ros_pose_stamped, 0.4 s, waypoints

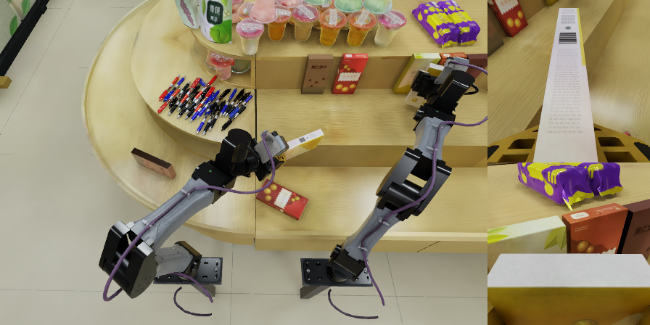R 524 -544 295, 90 -38 -20, -39 -92 -1, 75. L 275 -47 249, 48 -79 -38, -88 -46 -16, 19. Camera -162 34 944, 51 3 -86, 1 -100 -2
right_pose: {position: {x: 0.5243, y: -0.5436, z: 0.2955}, orientation: {x: 0.759, y: -0.157, z: 0.620, w: 0.124}}
right_gripper: {position: 0.0748}
left_pose: {position: {x: 0.2752, y: -0.0466, z: 0.2493}, orientation: {x: 0.687, y: -0.467, z: 0.507, w: 0.231}}
left_gripper: {position: 0.0188}

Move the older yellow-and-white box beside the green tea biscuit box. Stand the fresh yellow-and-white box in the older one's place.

right_pose: {position: {x: 0.5213, y: -0.5469, z: 0.3042}, orientation: {x: 0.750, y: -0.162, z: 0.626, w: 0.137}}
right_gripper: {position: 0.0514}
left_pose: {position: {x: 0.3090, y: -0.0659, z: 0.2577}, orientation: {x: 0.647, y: -0.360, z: 0.603, w: 0.298}}
left_gripper: {position: 0.0000}
